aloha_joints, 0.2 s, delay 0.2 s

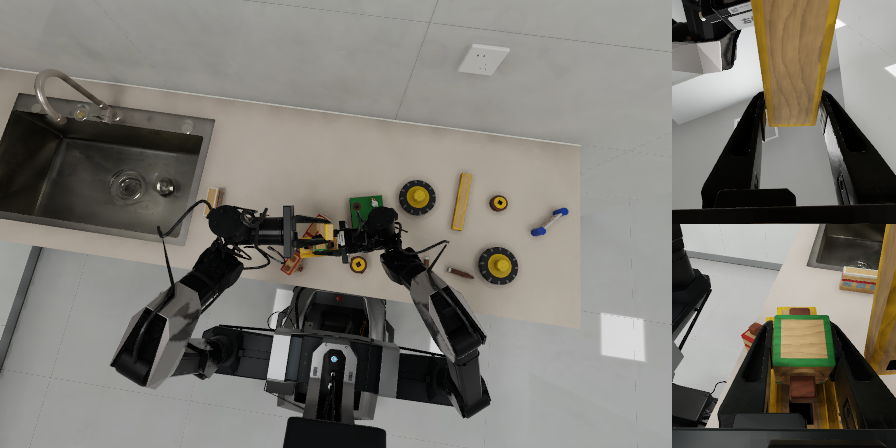R joints 37 135 -77 -33 64 -22, 319 81 197, -20 97 -16, 98 21 2, 31. L joints -21 104 -57 -46 -63 -162, 331 62 357, 12 -99 1, 95 12 28, 31. Camera 239 20 950, 18 3 -98, 13 -99 -1
[-0.362, 1.813, -1.003, -0.802, -1.100, -2.828, 0.30, 0.638, 2.348, -1.345, -0.571, 1.121, -0.390, 0.30]

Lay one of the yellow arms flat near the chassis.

[-0.337, 1.789, -1.044, -0.652, -1.108, -2.870, 0.00, 0.605, 2.351, -1.332, -0.578, 1.110, -0.376, 0.00]
